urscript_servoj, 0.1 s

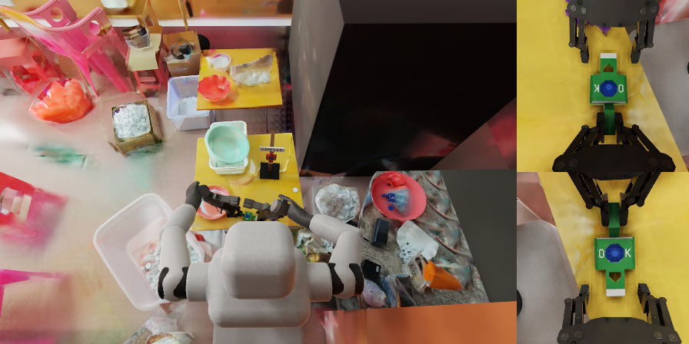R joints 39 23 -81 -74 24 38 21, 363 5 17, 12 42 -90, 96 -28 -1, 60. L joints -44 18 75 -25 -17 -32 -65, 389 89 18, -19 -69 -70, -96 27 0, 12. Camera -83 4 1414, 46 -1 -89, -2 -100 0
servoj([0.6757, 0.3996, -1.4134, -1.2904, 0.4275, 0.6570, 0.3736]) # right
rq_move(44) # right
servoj([-0.7665, 0.3110, 1.3109, -0.4341, -0.3021, -0.5510, -1.1274]) # left
rq_move(214) # left

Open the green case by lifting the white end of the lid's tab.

servoj([0.6793, 0.3993, -1.4176, -1.2879, 0.4239, 0.6531, 0.3804]) # right
rq_move(186) # right
servoj([-0.7661, 0.3122, 1.3110, -0.4375, -0.3021, -0.5488, -1.1272]) # left
rq_move(255) # left
